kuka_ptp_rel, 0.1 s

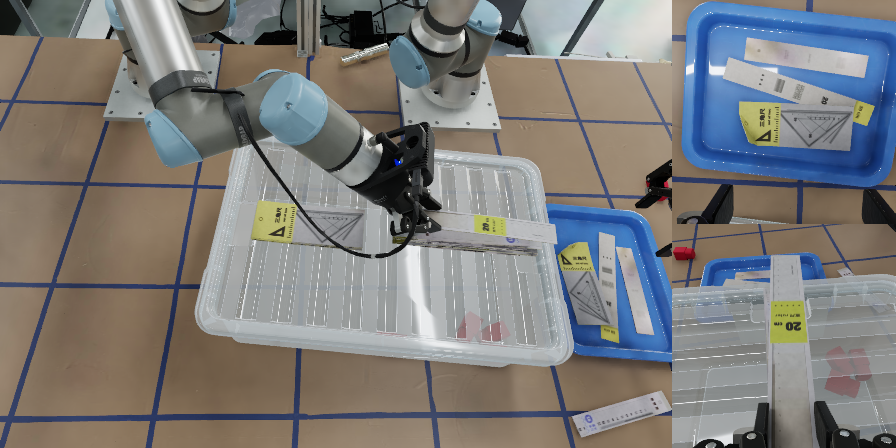R joints 115 -64 93 -147 -51 -46, 524 203 246, 7 72 -69, 99 -14 -4, 34. L joints -55 -101 -96 -73 90 -56, 532 578 225, 0 0 -100, 100 0 0, 88. Camera 870 7 830, -49 6 -87, 2 100 6

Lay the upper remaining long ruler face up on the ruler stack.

R: PTP_REL {A1 0.00, A2 -0.02, A3 0.01, A4 -0.06, A5 -0.01, A6 0.01}
R: GRIP(23.3)
L: PTP_REL {A1 0.00, A2 0.00, A3 0.00, A4 -0.05, A5 -0.03, A6 0.00}
L: GRIP(87.8)
